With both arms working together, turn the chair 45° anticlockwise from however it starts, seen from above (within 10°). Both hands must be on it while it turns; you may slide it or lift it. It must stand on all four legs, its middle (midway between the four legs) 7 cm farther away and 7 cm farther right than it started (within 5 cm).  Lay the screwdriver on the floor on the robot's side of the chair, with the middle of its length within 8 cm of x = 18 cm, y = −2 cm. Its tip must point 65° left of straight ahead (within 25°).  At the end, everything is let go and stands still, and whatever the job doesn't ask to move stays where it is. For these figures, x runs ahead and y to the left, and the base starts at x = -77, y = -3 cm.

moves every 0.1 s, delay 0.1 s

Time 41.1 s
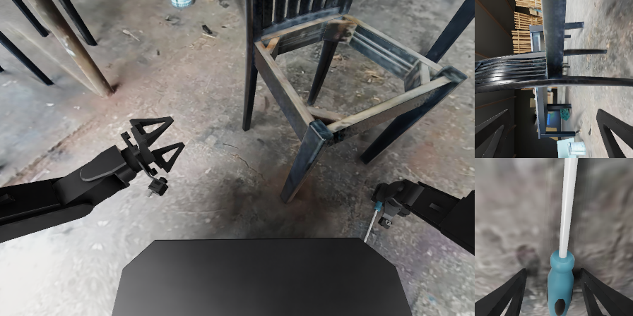C559 R625692312510598514417500556048e614581261 L463596324578499563500600501093e379549260

R499499501500500501460
R499498502501500501465
R500499500500500500476
R500498501500500500476
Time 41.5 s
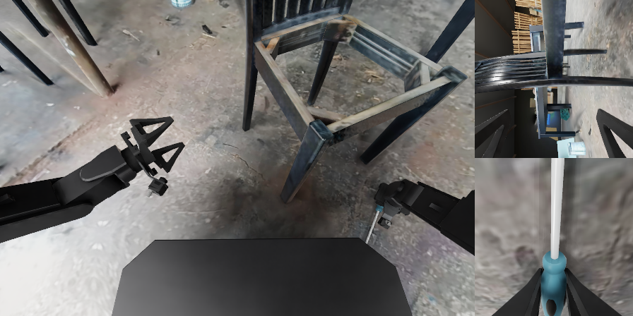C559 R624692312510599514417500556025e615581261 L463596324578499563500600501093e379549260

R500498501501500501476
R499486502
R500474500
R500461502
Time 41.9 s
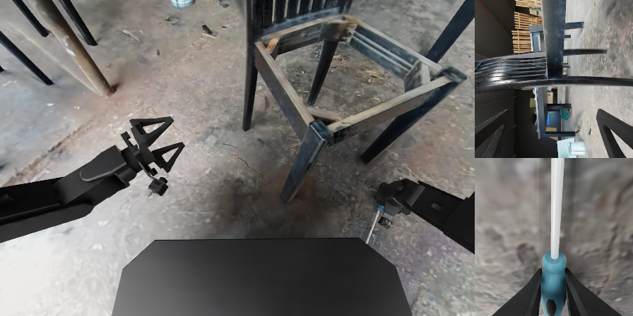C559 R625688311511599513417502556025e618579259 L463596324578499563500600501093e379549260

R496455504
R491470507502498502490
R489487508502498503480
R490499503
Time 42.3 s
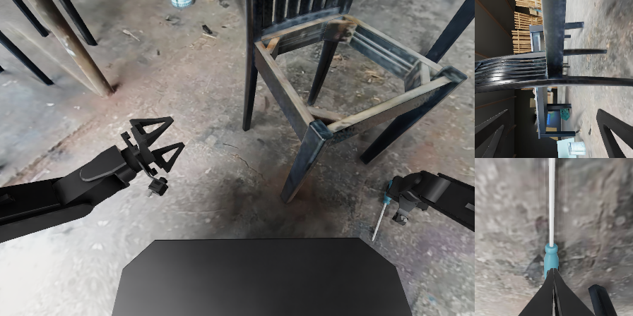C559 R627676311511598513417502556000e626572255 L463596324578499563500600501093e379549260

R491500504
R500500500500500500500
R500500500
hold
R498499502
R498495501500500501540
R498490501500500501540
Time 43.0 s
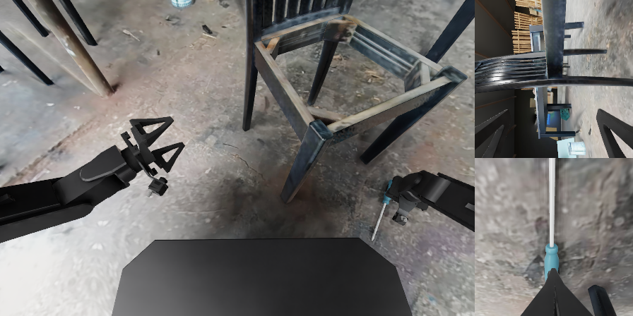C559 R627676310511599513417502556009e627572254 L463596324578499563500600501093e379549260

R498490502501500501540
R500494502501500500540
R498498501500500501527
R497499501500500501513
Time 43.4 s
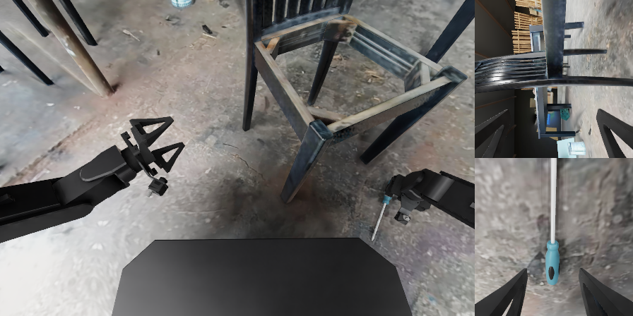C559 R627674311512598513417503556068e628571254 L463596324578499563500600501093e379549260

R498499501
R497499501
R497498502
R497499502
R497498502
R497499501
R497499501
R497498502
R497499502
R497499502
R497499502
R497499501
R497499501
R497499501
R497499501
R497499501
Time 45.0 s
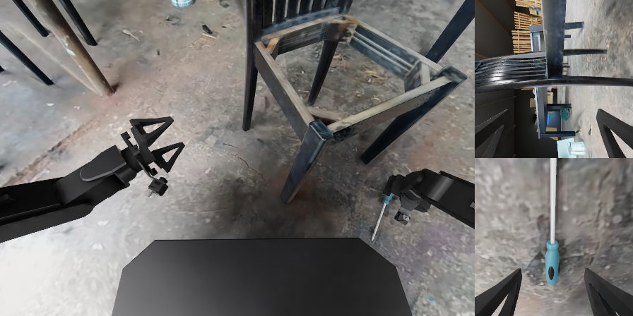C559 R626674311511599513417502556069e628571254 L463596324578499563500600501093e379549260

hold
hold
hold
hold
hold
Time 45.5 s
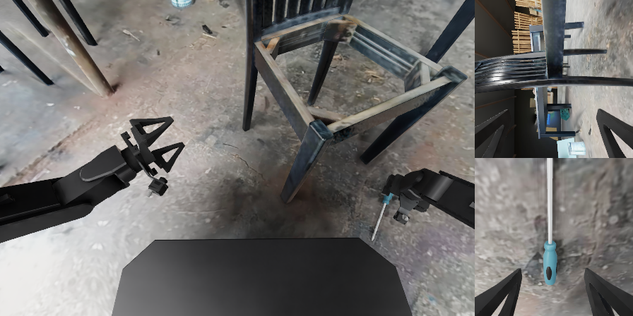C559 R626674311511599513417502555069e628571254 L463596324578499563500600501093e379549259

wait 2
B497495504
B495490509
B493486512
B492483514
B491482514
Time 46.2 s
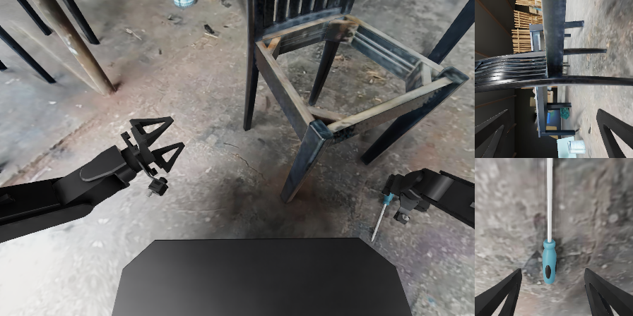C560 R624671307511599513417502556069e626568250 L462593320578499563500600501093e378546256

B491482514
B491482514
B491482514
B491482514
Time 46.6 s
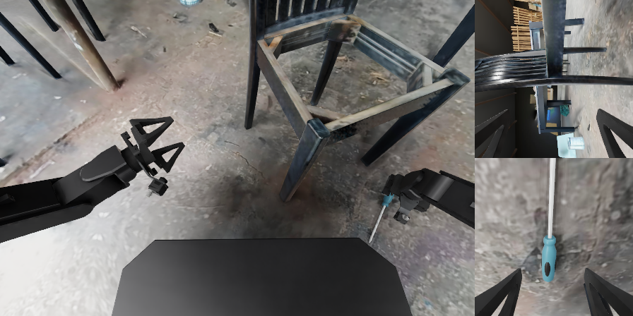C559 R632673309511599513417502555069e633569252 L469595321577499563500600501093e385548257

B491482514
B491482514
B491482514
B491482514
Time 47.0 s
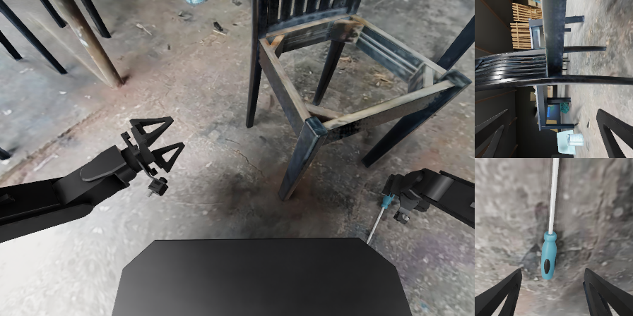C560 R625673309511599513417502556069e626570252 L462595322578499563500600501093e378548259

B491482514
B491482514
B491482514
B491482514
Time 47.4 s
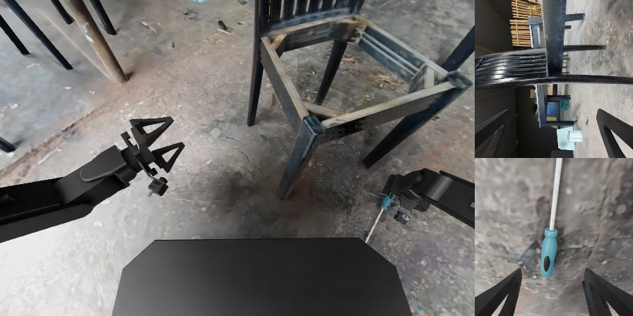C559 R626671310511599513417502556069e627568254 L463593323578499563500600501093e379546259

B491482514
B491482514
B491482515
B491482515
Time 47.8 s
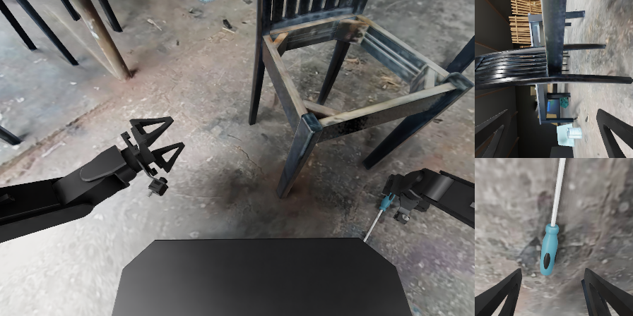C560 R628672305511599513417502555069e630569249 L466594317577499564500600501093e382547253

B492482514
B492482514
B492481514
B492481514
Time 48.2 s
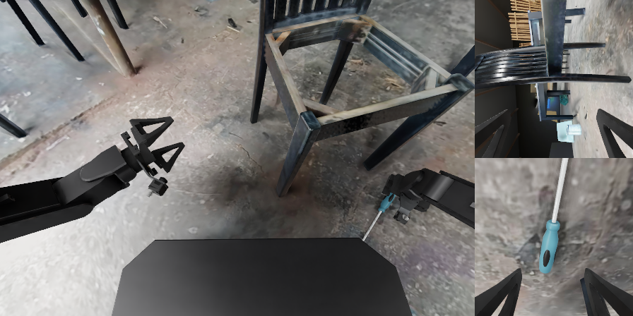C560 R626673306511599513417502556069e628570249 L463595319578499563500600501093e379548255

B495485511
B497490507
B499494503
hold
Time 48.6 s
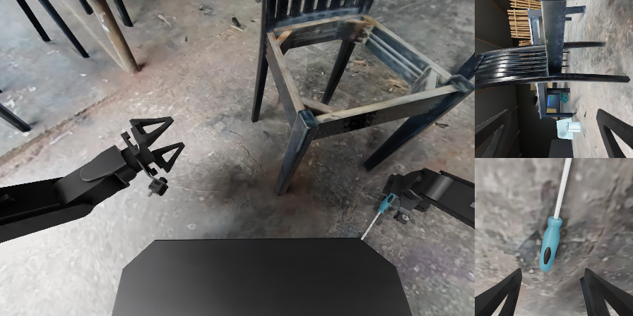C560 R626674309511599513417502556069e628571253 L464596323578499563500600501093e379549259

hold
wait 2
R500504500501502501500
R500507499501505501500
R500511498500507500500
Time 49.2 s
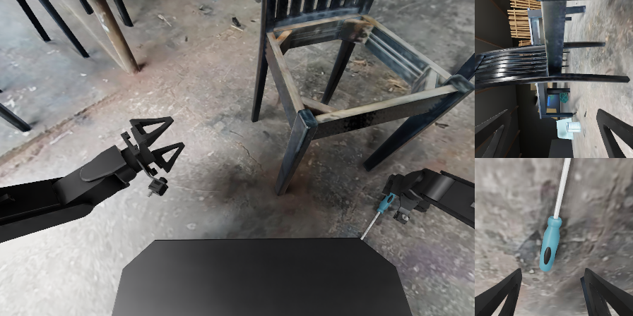C560 R626674309510598514419500558069e627572252 L464596323578499563500600501093e379549259

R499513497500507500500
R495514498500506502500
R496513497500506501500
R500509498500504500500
